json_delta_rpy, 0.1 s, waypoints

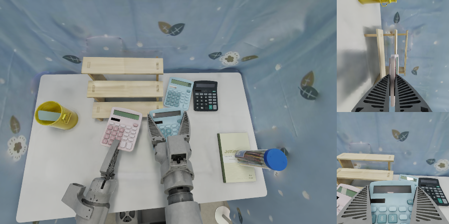R 515 -45 182, 87 2 -49, 2 -100 0, 117. L 436 139 122, 95 -28 -12, 12 -2 99, 11. Camera 393 -4 663, 27 -9 -96, -7 -99 8

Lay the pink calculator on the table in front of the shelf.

{"right": {"position": {"x": -0.3, "y": -0.5, "z": -0.8}, "grip": 0.89}, "left": {"position": {"x": -31.4, "y": -6.2, "z": -24.7}, "rotation": {"roll": 0.3, "pitch": -0.4, "yaw": -1.1}, "grip": 0.00}}
